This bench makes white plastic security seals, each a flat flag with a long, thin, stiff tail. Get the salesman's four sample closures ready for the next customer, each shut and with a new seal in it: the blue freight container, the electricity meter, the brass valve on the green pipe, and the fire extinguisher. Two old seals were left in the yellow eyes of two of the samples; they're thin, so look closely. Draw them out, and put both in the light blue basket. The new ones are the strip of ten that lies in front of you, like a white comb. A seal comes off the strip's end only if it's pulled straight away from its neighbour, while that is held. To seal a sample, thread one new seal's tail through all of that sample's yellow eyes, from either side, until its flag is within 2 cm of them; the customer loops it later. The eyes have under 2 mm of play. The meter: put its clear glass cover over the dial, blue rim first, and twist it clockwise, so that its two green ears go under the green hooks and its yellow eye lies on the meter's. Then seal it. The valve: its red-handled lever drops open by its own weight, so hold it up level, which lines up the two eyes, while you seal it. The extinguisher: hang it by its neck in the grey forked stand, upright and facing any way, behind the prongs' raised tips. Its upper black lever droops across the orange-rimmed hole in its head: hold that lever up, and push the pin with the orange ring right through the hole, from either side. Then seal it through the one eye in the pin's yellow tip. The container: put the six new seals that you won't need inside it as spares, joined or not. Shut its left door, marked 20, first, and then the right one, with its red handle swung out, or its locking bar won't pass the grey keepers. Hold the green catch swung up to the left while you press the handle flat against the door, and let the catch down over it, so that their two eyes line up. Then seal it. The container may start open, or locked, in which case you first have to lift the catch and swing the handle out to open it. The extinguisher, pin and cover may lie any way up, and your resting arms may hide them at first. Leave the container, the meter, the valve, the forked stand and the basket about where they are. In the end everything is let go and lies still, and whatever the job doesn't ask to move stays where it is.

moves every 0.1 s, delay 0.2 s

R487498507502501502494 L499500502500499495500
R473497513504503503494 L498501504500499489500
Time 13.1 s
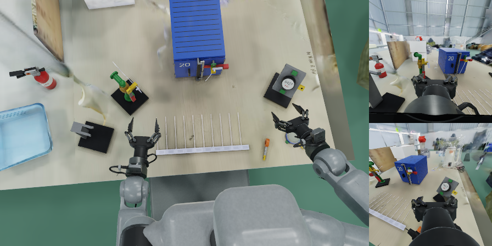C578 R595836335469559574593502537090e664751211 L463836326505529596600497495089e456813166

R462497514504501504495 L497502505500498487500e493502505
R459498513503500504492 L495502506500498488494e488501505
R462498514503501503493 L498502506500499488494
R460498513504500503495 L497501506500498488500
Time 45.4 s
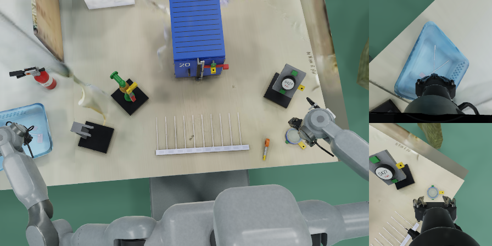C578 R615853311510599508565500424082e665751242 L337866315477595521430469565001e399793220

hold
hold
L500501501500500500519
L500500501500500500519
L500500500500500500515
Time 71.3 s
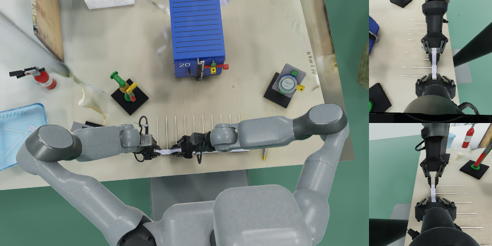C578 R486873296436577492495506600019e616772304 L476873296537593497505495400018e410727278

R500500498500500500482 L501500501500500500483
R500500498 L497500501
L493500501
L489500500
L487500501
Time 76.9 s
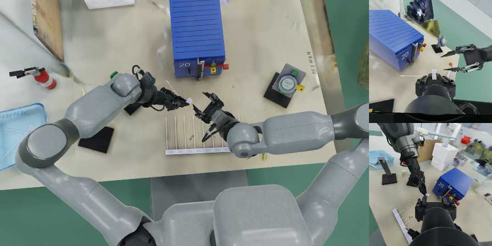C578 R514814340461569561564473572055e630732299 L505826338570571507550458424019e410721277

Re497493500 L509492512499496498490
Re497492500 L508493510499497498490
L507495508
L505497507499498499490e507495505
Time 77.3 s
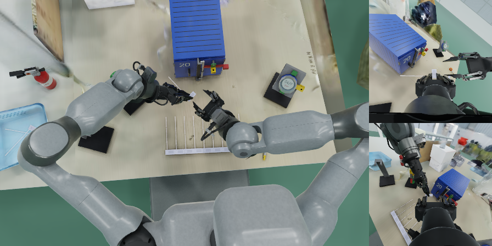C578 R514813340461568562565473571055e629731299 L509823342572569510553454429019e412721278

L505496506e507494505
L503497506500498499490
L504496507500498498490
L504497505
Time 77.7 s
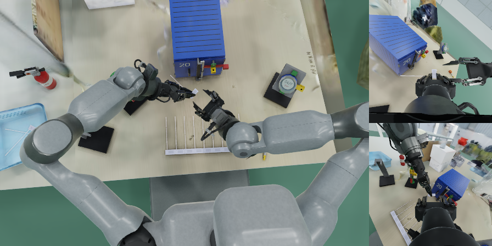C578 R514813340461568562565473571055e629730299 L511822345573568511555453431019e413720280

L503498503e505496503
L502499501e505496503
hold
hold
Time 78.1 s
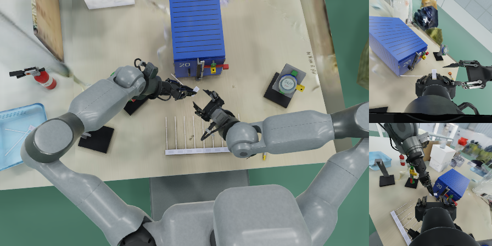C578 R514813340461568562565473571055e628730299 L512821346573567511555452431019e414720280

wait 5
R497507506
R494512510500501499500
R494514511499502498500
R495509505
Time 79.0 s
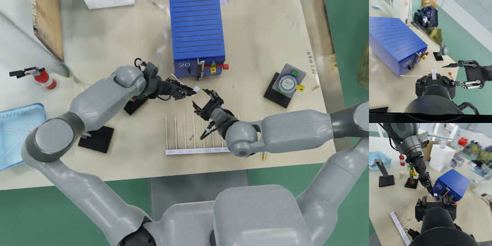C578 R513815343462568562565473571055e627730300 L512821346573567512555452431019e414720280

R496506505
R497506505
R497507506
R498505503e494498503
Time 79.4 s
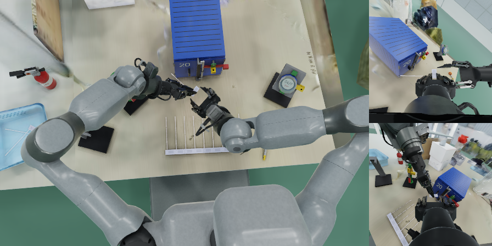C578 R512818345463569562566473570055e624731303 L512821346573567512555452431019e414720280

R498504503e494498503
R497504504
R497505505
R498505503
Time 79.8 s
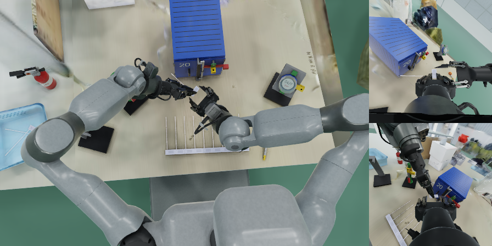C578 R511820347463569562566473570055e622731304 L512821346573567512555452431019e414720280

R499503501500500499460
R500501500500500499460
R500501500500500499460
R499500499500499500464
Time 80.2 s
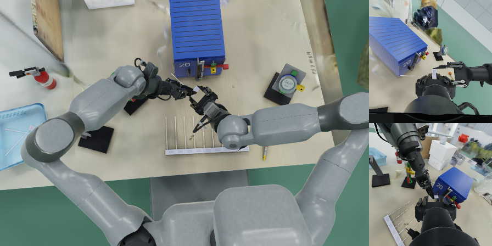C578 R510821348464570562566472570037e621732304 L511821346573567511555452431019e414720280

R499500499500499500464
R499500499500500500464
hold
hold
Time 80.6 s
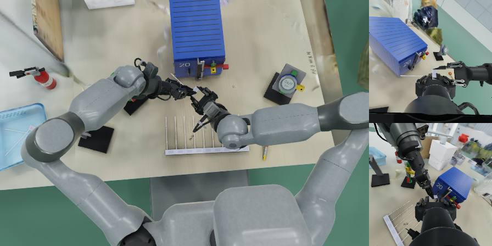C578 R510821348464570562566472570037e621732305 L511821346573567511555452431019e414720280

hold
hold
L501500500499499500516
L501500500499499500516
L501500500500500500513
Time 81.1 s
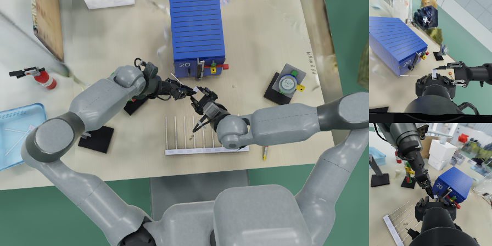C578 R510821348464570562566472570037e620732305 L511821346573567512555452432020e414720280

hold
hold
hold
hold
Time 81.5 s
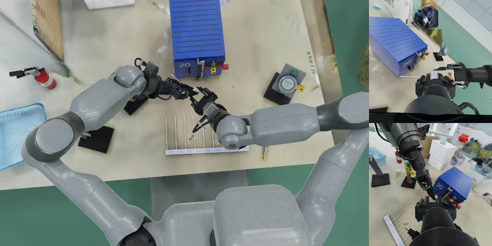C578 R510821347464570562566472570037e620732305 L512821346573567512555452432032e414719279

L489492498
L479483496
L482484500504498500500
L493491500507498499500
R515498496497504502490 L505501498509498499500
R529496492495508503490 L510506500511497499500
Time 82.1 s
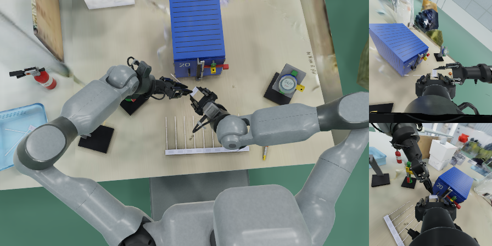C578 R510821347464570562566472570037e622732304 L507815346574566516555455430032e410718275

R534494493495509503490 L513508497510498499500
R534495494495508500490 L515510497509498499500
R537496494495507497490 L518511500509498499500
R536496494496507496490 L519511499508498499500
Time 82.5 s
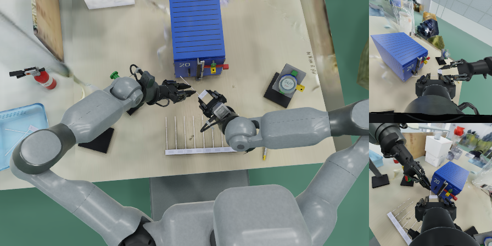C578 R522820343468574559573479565037e630731299 L511818348573562530558467426032e408720274

R536498494496507495490 L523513499507499500500
R537500493496506493490 L527516500506499500500
R537500494496505492490 L528517501505499500500
R537500494496505492490e507483487 L528518500505499500500
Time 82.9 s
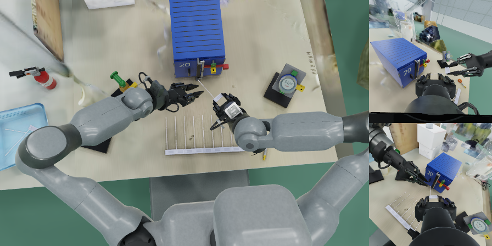C578 R536820340480580557577478560037e636728293 L520822349572557539560475424032e411724279

R537500494496506492490e505480488 L529519499505500500500
R538499494497506491490 L530521498505500499500
R537499494497506491490 L529522499506499498500
R537500492496506492490 L527523498506498498500
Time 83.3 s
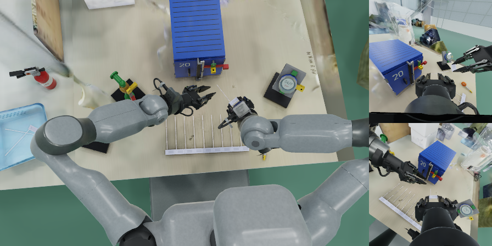C578 R553821337495585552579471555037e639722288 L533830350572552545561482423032e419731288

R536499493497506492490e502481489 L527524496505498498500
R537499492497508492490e499477490 L527524495506498497500
R538497493498508491490 L527524495507498497500
R536497493498508492490 L525525494506498498500
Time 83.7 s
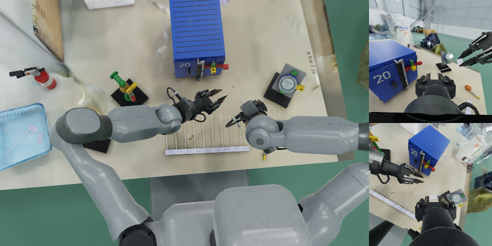C578 R565821333508588547580466550037e640718284 L543837349573545551562487423032e427740295

R536498491498508493490e497479490 L526524494507498498500
R537498491498509493490e493473490 L526524494507498497500
R538496492498509492490 L526525492507499498500
R537495493499509492490 L526524493507499499500
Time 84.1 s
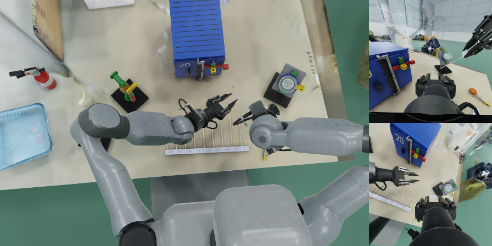C578 R580821329522588542582460541037e640711281 L555846347573536558564492423032e438752300

R536496493499510492490e491478493 L528522492507499499500e525540502
R535497492499510493490e487473493 L527521492507498498500e523541498
R535493497500508492490 L514514496504498499500
R532493498500507493490 L504506499
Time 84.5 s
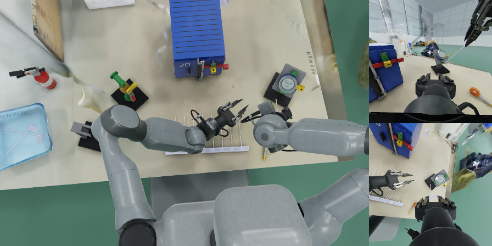C578 R594820325536586536582452531037e638704278 L566854343573528562565499424032e447764302

R527494499501506495490e488479493 L497501504
R518496499501504497490e484475494 L498501502
R513491506502500496490 L498501502e495504498
R508491509503498497490 L498501501e495504497
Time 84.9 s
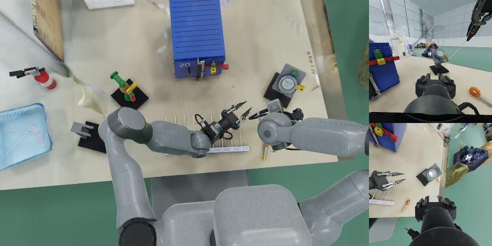C578 R604818325545583533581446524037e634697276 L568855343573527563565500424032e450769302

R505492510503498498490e491487495
R504494507503499499490e489485496
R506493508503499498490
R505494506502499498490
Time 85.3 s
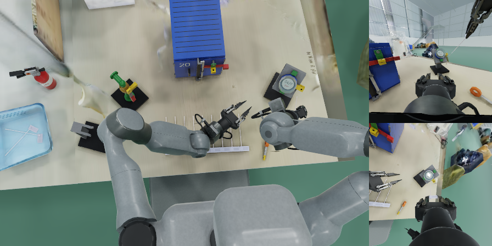C578 R605815328546581537579444524037e631693274 L567855343573527563565500424032e449770302

R504495506502499499490
R504495506502498499490e494492496
R503497503e492491497
R503497502
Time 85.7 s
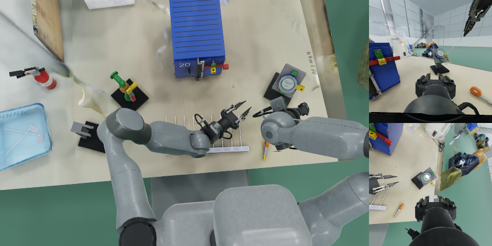C578 R606814330545579540578443524037e630691273 L567855343573527563565500424032e449770302

R502498501
hold
hold
hold
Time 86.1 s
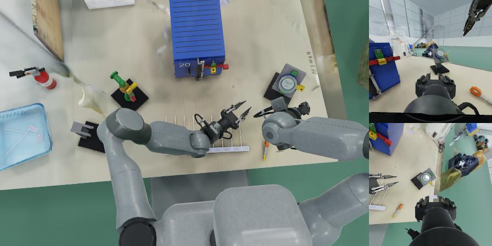C578 R607813330546579541578442524037e628689273 L567855343573527563565500424032e449770301

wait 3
R500501501499502499504
R500501502498503498500
R500502505
R501503506
R501503503
hold
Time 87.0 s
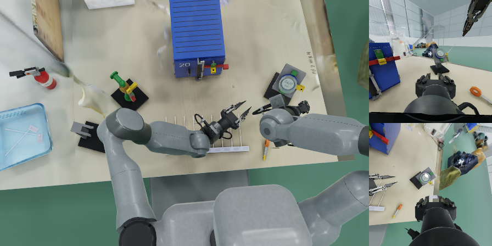C578 R607814331548579538577441523037e626688275 L567855343573527563565500424032e449770301

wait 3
R500501501
R501501501
R501502501
R501502501
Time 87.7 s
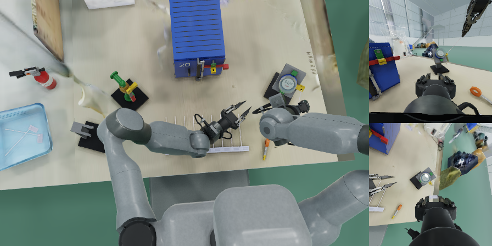C578 R608814332548579538577441523037e626689275 L567855343573527563565500424032e449770301

R501502501
R501502501
R501502501
R500502501
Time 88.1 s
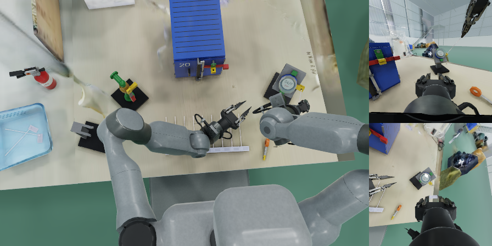C578 R608815332549579538577441523037e626689276 L567855343573527563565500424032e449770301

R501502502
R501502502
R501502502
R501502502
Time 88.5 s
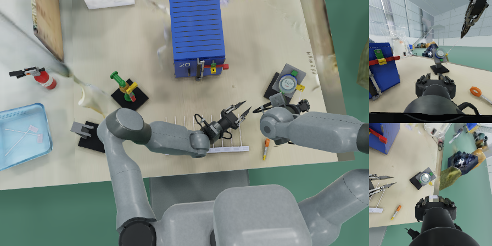C578 R608816333549579538577441523037e626690276 L567855343573527563565500424032e449770301

hold
hold
hold
hold
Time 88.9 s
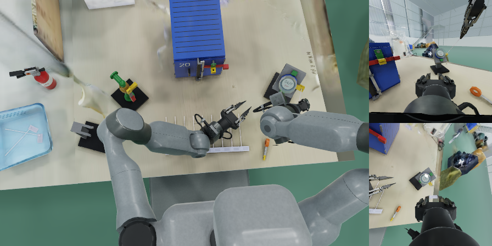C578 R608816333548579538577441523037e626690277 L567855343573527563565500424032e449770301

R500501500
R501502501
R501503502
R501503502
R501503502
R502503502
R501502501
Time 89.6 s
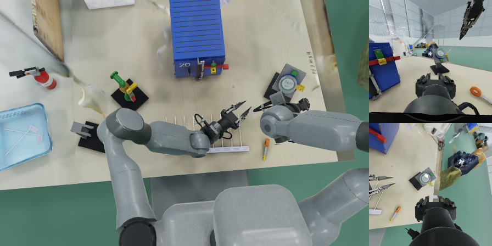C578 R609817334548579538577441524037e626691278 L567855343573527563565500424032e449770301

hold
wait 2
R502505504
R504510508
R507514512
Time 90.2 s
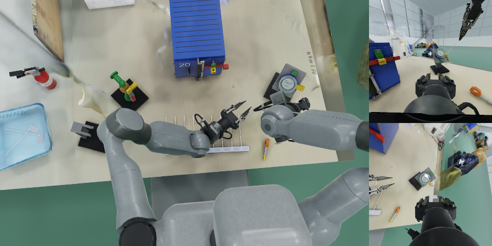C578 R609818335548579538577441524037e626692279 L567855343573527563565500424032e449770301

R508516514499500501500
R509519516
R510520516
R510521516
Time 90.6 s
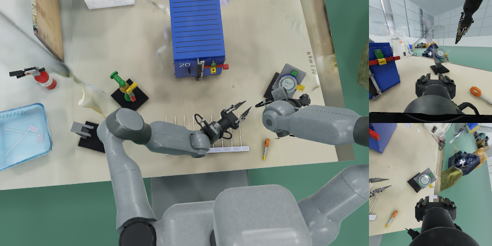C578 R612824341548579538578442524037e626696282 L567855343573527563565500424032e449770301

R510521516e493511515
R509520515e492509514
R508516513
R506513510
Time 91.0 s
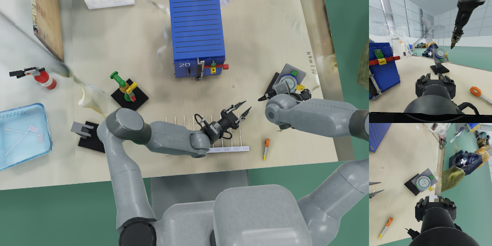C578 R616832348548579538578442524037e625700287 L567855343573527563565500424032e449770301

R504508506
R503507505
R503507505
R503507505
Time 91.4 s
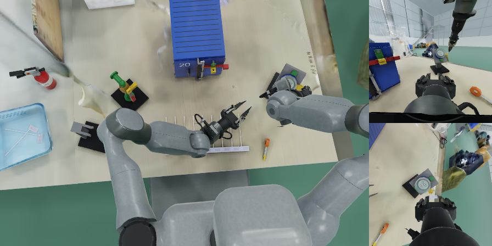C578 R618836351548579538578442524037e624703290 L567855343573527563565500424032e449770301

R502506504e493500506
R502505504e492500506
R502505504
R502505504
